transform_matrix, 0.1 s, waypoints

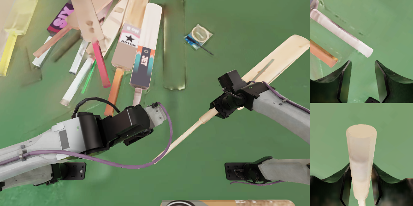R 261 -274 44, 17 -6 -98, -80 -60 -10, 32. L 162 73 190, 36 -38 -85, -87 -46 -16, 41. Camera 61 3 731, 33 0 -95, 0 -100 0
right matrix: 0.579 -0.796 0.175 0.261 -0.800 -0.596 -0.062 -0.274 0.154 -0.104 -0.983 0.044; gripper: 0.032
left matrix: 0.333 -0.870 0.362 0.162 -0.799 -0.465 -0.381 0.073 0.500 -0.163 -0.851 0.190; gripper: 0.041

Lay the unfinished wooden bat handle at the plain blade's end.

right matrix: 0.613 -0.762 0.211 0.259 -0.775 -0.631 -0.027 -0.293 0.153 -0.147 -0.977 0.020; gripper: 0.000
left matrix: 0.343 -0.866 0.363 0.159 -0.808 -0.469 -0.356 0.086 0.479 -0.172 -0.861 0.191
